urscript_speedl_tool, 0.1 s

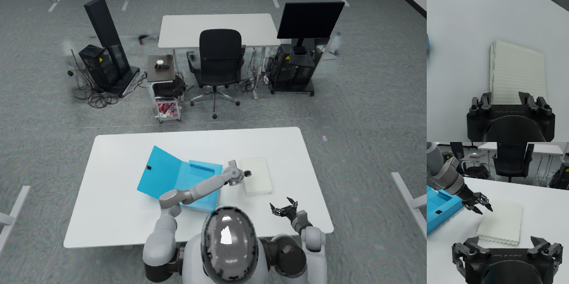R 362 1189 408, -24 57 78, 95 -2 31, 102. L 221 1337 626, 40 83 39, 88 -47 10, 57. Camera 1383, 0 83 56, 100 0 0

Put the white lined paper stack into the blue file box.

speedl(in_tool([0.000, 0.000, 0.000, 0.00, 0.00, 0.00]), a=5) # right
rq_move(0) # right
speedl(in_tool([0.004, -0.004, 0.002, 0.00, 0.00, 0.00]), a=5) # left
rq_move(114) # left
